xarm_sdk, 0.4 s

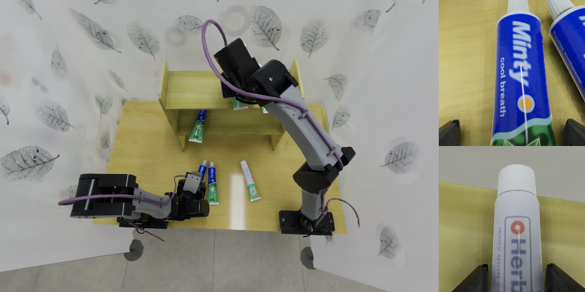R 370 -22 380, 70 14 -71, 21 -98 1, 33. L 138 121 19, 75 -18 -63, -26 -97 -3, 60. Camera -74 -3 896, 40 4 -92, 4 -100 -2
right.set_servo_cartesian([369.6, -22.0, 379.8, 179.2, -45.1, 12.4])
right.set_gripper_position(314)
left.set_servo_cartesian([137.6, 121.3, 18.7, -177.6, -50.6, -17.0])
left.set_gripper_position(574)

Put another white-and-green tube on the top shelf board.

right.set_servo_cartesian([376.5, -14.4, 369.6, 179.5, -44.6, 13.3])
right.set_gripper_position(0)
left.set_servo_cartesian([141.7, 117.3, 19.1, -179.1, -51.5, -15.6])
left.set_gripper_position(568)
